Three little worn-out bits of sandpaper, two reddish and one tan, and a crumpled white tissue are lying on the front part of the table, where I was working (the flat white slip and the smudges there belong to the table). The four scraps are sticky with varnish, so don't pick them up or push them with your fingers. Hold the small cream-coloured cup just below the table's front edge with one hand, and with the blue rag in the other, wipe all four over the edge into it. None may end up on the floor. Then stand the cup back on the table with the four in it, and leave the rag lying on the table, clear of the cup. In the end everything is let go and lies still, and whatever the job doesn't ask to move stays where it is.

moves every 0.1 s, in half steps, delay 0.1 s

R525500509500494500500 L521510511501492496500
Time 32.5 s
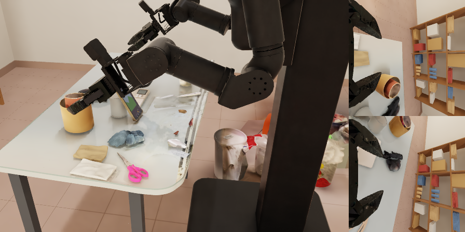C530 R442628620420559488488503599094e570587591 L419626483420556522528501596095e552588454

R549502515502490500500 L542520521500486492500
R568506529503490497500 L551526533502486489500e531498519
R574506526501488498500e573470557 L546524528502486491500e527496508
R570506527503488497500e572464561 L540520523500490492500
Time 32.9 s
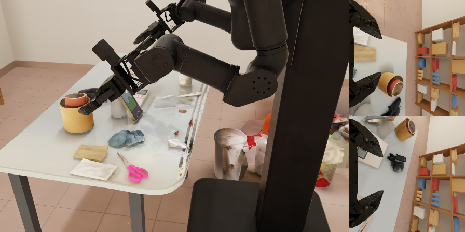C530 R453628623421558481480504598094e578584595 L427630486422561513517500599095e557588458

R575510530507486494500 L543520527502490491500
R573506524503486495500 L543518527503488493500
R572506526501488496500 L543522525502488491500e522496507
R572508528501488498500e552464529 L543522525502488491500e518496498
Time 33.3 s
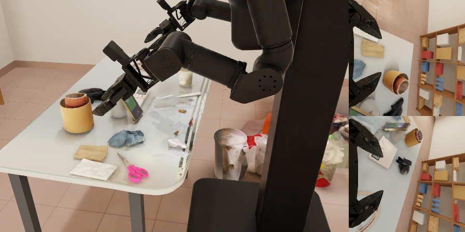C530 R466628627424560475470502595094e590578603 L436634491425565507508498600095e562588463

R574510528503488497500e552460529 L540520521498488492500
R577512529505488495500 L543520527500488492500
R574510526503488495500 L542520529503488493500e518494506
R576508527501488496500 L543520527502488491500
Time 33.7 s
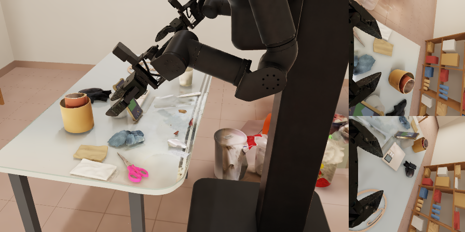C530 R480629632428562469461500592094e599571607 L443638495427569500498498600095e565587465

R574508526501488496500 L545524524502490489500
R572510526501488496500 L543522527502488491500
R573512522501486498500 L543524525500488492500
R573512522503488497500 L543524527502490491500e509498494
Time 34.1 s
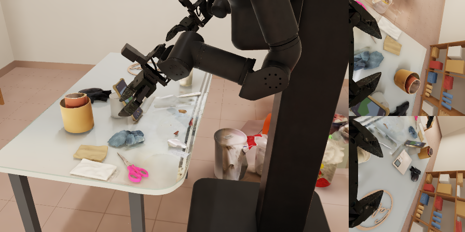C530 R494630636432563462451500587094e604566609 L452642499432573493488499599095e568586466

R574520516503488495500 L543522527502488491500e507498494
R574524507501486496500 L544524522500488492500
R569528504501486496500 L543524527500490492500
R558534495501486498500 L543522525502488491500e502500500
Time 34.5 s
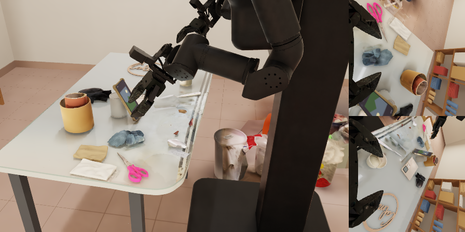C530 R508634637438564456442500581094e607563610 L460646503437577487479499598095e569586466

R548538487501488498500 L537520524503490493500e499500494
R541536482499490496500 L529516518499492494500
R531528484500490498500 L524514517501494494500
R521518491 L515508513e491504486
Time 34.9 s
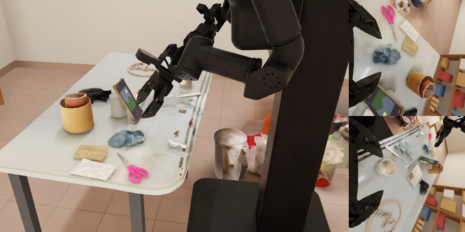C530 R516640634442565451435500576094e608562610 L466649507442580484472499596095e570586466

R515516492500496498500 L516508508500496498500e486504477
R512516491 L514508507498496499500
R512514491500496500500 L516508515501496498500
R511512493 L514506509501496498500e484504485
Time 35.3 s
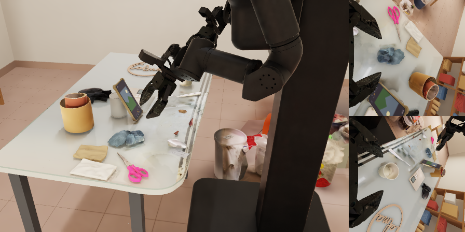C530 R519643633444566450433500574094e608562610 L469651509444581482469499595095e568586464

R511512493500496500500 L516508507499496496500e478506476
R509512494 L508506506
R509512494500498498500 L509504510501498498500
R507508494 L509506504
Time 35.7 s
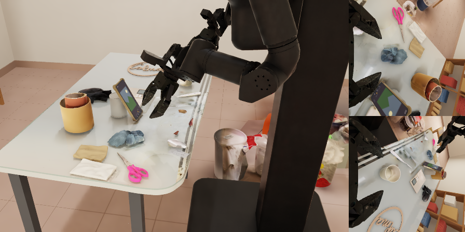C530 R521645631445566449432500573094e607563610 L472652510446582481467500594095e566587462

R503504497 L505504503e484504483
L502502501e481504482
hold
hold
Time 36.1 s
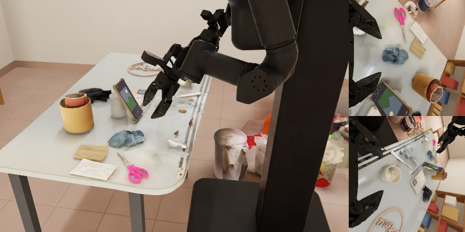C530 R521645631445566448431500573094e607563610 L472652511447582481466500594095e564587461

hold
hold
R489520490 L482520492
R479540482500498500500 L463538484
R469552474 L449546477
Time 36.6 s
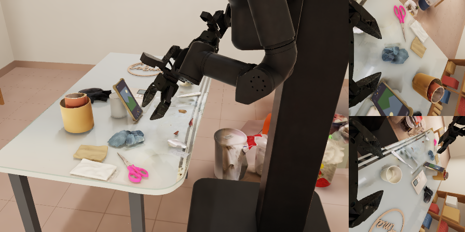C530 R520650629446566448431501572094e605565610 L469656510447583481466500594095e561588460

R465556475 L446546478e438510482
R473540482 L459532483e443508476
R476534483 L461528482
R476534485 L467532489499500502500
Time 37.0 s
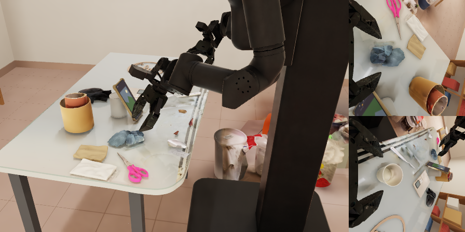C530 R515659626446567448431500572094e599569610 L461664506447582481466500594095e553589458

R477532483 L470532486
R480524486 L476526493e460502487
R483520488 L483522496e459500483
R485518489 L484518493
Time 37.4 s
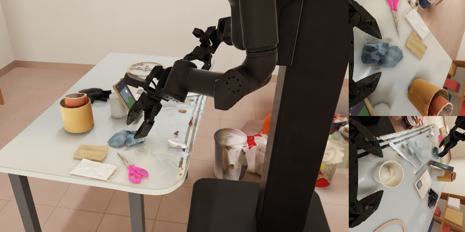C530 R512665622446566448431500572094e595572609 L456670504446582480465500594095e548589458

R488514493 L491514498
R493506497499500502479 L494512499
R496500499499500502479 L494512499e475498489
R498500500500500500482 L492512502e473498488
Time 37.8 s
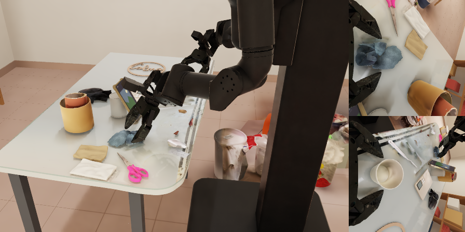C530 R511667621446566448431500572082e593574609 L455673504447582481465499594095e544589457

R498498500500500500491 L491510496
L494508499
R498498500500500500480 L498506499
R498498500500500500480
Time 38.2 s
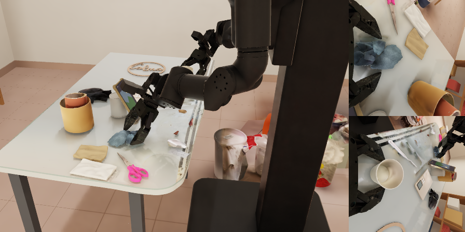C530 R511667621446566448431500572070e593574609 L454675504446582480465500594095e542589456

R498500500500500500484
R500500500500500500491
R500500500500500500491
R500500500500500500491
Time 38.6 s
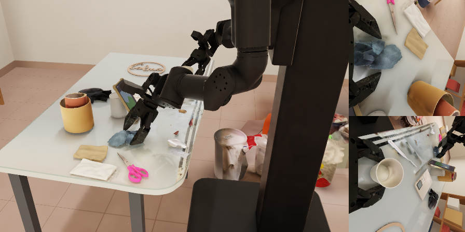C530 R510667621446566448431500572063e595573609 L454675504446582480465500594096e542589456

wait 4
R509476494 L507492503500500498488
R518454488 L511484504500500498488
R540466468 L510482506500500500478
R555488452 L507488503500500502483
R559498447 L505490503500502502489e492496483
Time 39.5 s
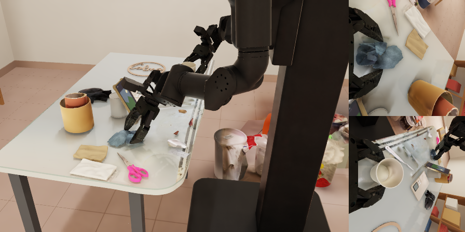C530 R516660616446565447430500572063e603569605 L455672505446582480465500594076e542589455

R556498450 L506492499500502500483e488496482
R556500448e548464478 L504492501500502500486
R557502446e548460485 L503492503500500500489
R543502463 L502496501500500500495
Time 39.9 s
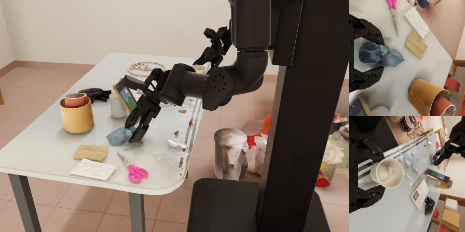C530 R526660606445565448431500572063e611565599 L456671504446582480466500594062e541589453

R541502464 L505496503500500500484
R543500455 L505494503500500500485
R557504444e536460487 L505492503500500500488e492498492
R537502465e525466509 L504496501500500500494e491498490
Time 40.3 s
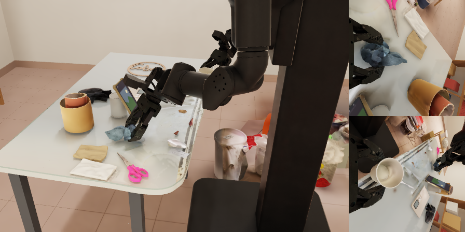C530 R534660598444565448431499573063e617560597 L457670505446582480465500594048e541589453

R543502463 L500496502500502500481
R545500457 L502494501500500500482
R557502444 L502494501500500500486
R537500465e518468508 L502496501500500500494
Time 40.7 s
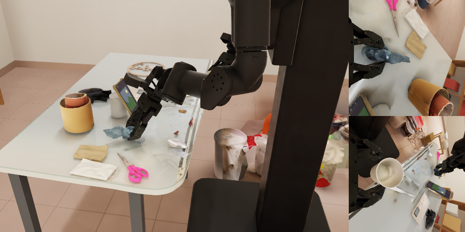C530 R543661590446566448430500572063e621555596 L457669505446582480465500594032e540588452

R524518463e506484517 L500498500500500500512
R526536453 L500500500500500500513
R526542445 L498500499500500500510
R506548455 L498498499498500500520
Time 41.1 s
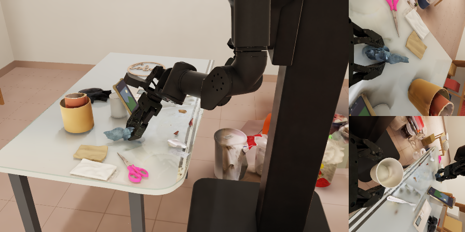C530 R548666581446566447430500572063e621555596 L458669505446582480465500594042e540588452

R493558463e471534509 L498496499498500500517
R483564463e465540516 L496496501498500499513
R492540475 L496496501498500500505
R489538478 L501490504496500499500
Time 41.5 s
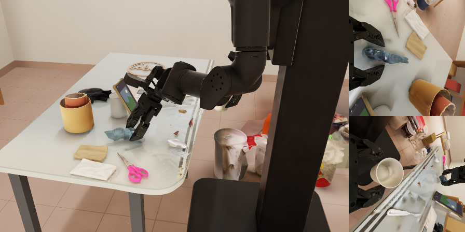C530 R547677574446566447431501572063e615562595 L457669505447582479465502594059e540589452

R488552474 L509486504491500498500
R485564462 L509482510491502498500
R486538475e467528510 L504488509
R483536473e467526510 L501490506494500499500
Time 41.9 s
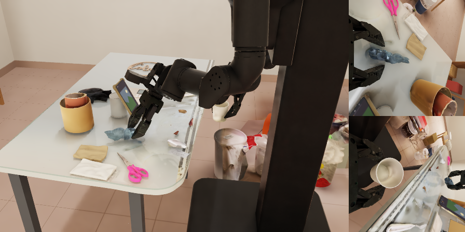C530 R545686569445565448431500573063e608569594 L460668505448582474466508594059e539589454

R487548464 L505490503491500496500
R483558453 L506490507491500496500
R470538443 L503492505494500499479
R465518436 L501496506498500500479
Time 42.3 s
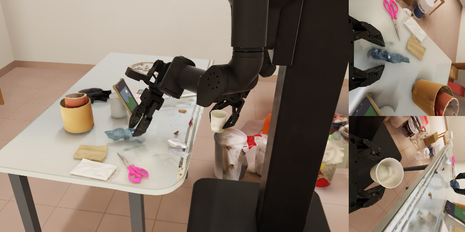C530 R543696561446566448431500572063e601575593 L461666505450581469466514593055e538589456

R465506428e498506482 L500498502500500500483
R466500426e501502487 L500498502500500500475
R470494425 L500498502500500500480
R469492427 L502498501500500500485
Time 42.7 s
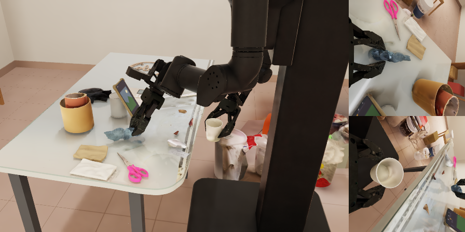C530 R536697548446566448431500572063e599577589 L461666506450581469466514593026e538589456

R480494451 L502498501500500500494
R482496451e496502499 L500498502500500500476
R480500443e494504499 L500498502500500500477
R475494422 L500498502500500500482
